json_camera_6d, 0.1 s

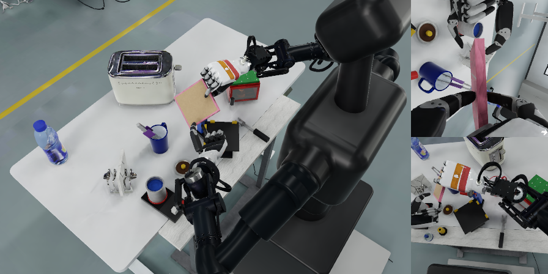R 2 -126 1123, -63 75 18, -32 -4 -95, 9, tips -16 117 201, -18 150 206, -23 117 143, -43 121 142, -62 127 142. L -19 -31 1132, -40 -88 25, 45 5 89, 44, tips 0 114 184, 6 183 187, 14 135 130, 34 139 128, 53 146 128. Camera 1135, 0 -59 -81
{"right": {"position": [0.002, -0.126, 1.123], "rotation": [0.705, 0.659, -0.263, -0.319, -0.036, -0.947], "gripper": 0.009, "thumb": [-0.016, 0.117, 0.201], "index": [-0.018, 0.150, 0.206], "middle": [-0.023, 0.117, 0.143], "ring": [-0.043, 0.121, 0.142], "little": [-0.062, 0.127, 0.142]}, "left": {"position": [-0.019, -0.031, 1.132], "rotation": [0.799, -0.470, -0.374, 0.448, 0.051, 0.893], "gripper": 0.044, "thumb": [0.000, 0.114, 0.184], "index": [0.006, 0.183, 0.187], "middle": [0.014, 0.135, 0.130], "ring": [0.034, 0.139, 0.128], "little": [0.053, 0.146, 0.128]}}

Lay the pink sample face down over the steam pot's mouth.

{"right": {"position": [0.002, -0.126, 1.123], "rotation": [0.705, 0.659, -0.263, -0.319, -0.036, -0.947], "gripper": 0.000, "thumb": [-0.016, 0.117, 0.201], "index": [-0.018, 0.150, 0.206], "middle": [-0.023, 0.117, 0.143], "ring": [-0.043, 0.121, 0.142], "little": [-0.062, 0.127, 0.142]}, "left": {"position": [-0.023, -0.044, 1.135], "rotation": [0.796, -0.470, -0.381, 0.455, 0.049, 0.889], "gripper": 0.050, "thumb": [0.000, 0.114, 0.184], "index": [0.006, 0.183, 0.187], "middle": [0.014, 0.135, 0.130], "ring": [0.034, 0.139, 0.128], "little": [0.053, 0.146, 0.127]}}
